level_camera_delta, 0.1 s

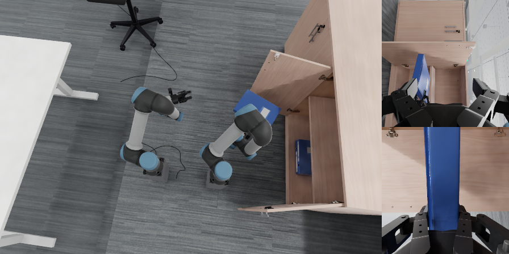R 486 1705 672, 61 0 79, 0 100 0, 35. L 1 1549 800, 95 0 30, 0 -100 0, 85. Camera 2183, 0 94 33, 100 0 0

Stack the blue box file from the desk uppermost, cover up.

R564574434499540500465 L498497500500499500501
